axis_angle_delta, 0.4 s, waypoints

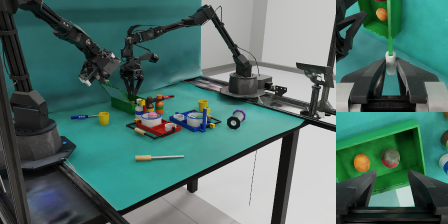R 207 -1 82, -10 2 -100, -98 17 10, 43. L 213 123 150, 35 -52 -78, -7 82 -57, 11. Camera -876 703 463, 72 -60 -35, -64 -77 0

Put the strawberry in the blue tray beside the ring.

right position: -0.1 0.4 -5.7; rotation: -0.92 0.05 -0.39 0.8
left position: 0.0 0.0 0.0; rotation: -0.77 0.24 0.59 0.1; gripper: 0.0
